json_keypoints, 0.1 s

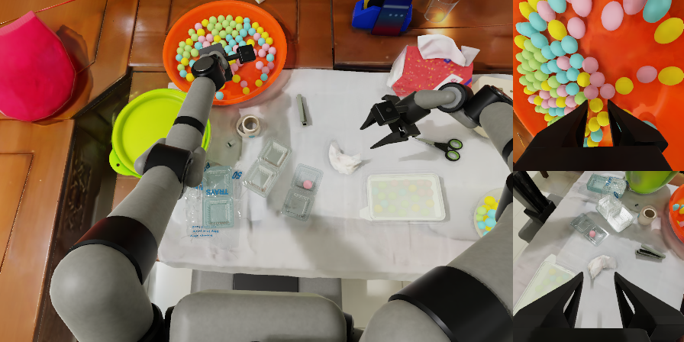R 402 -236 146, -28 61 -74, 91 42 0, 49. L 649 149 27, 39 -3 -92, -88 -31 -36, 32. Camera 86 -13 907, 28 5 -96, 4 -100 -4
{"right": {"points": [436.2, -309.0, 235.2, 371.0, -250.7, 146.1, 434.0, -221.9, 145.7]}, "left": {"points": [601.8, 152.5, 137.0, 626.4, 140.7, 17.3, 671.6, 156.8, 36.2]}}

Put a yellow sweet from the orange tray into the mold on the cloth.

{"right": {"points": [436.2, -309.2, 235.0, 370.5, -251.1, 145.9, 434.6, -221.8, 145.5]}, "left": {"points": [603.4, 152.4, 137.1, 625.6, 140.1, 16.9, 671.9, 156.9, 35.2]}}
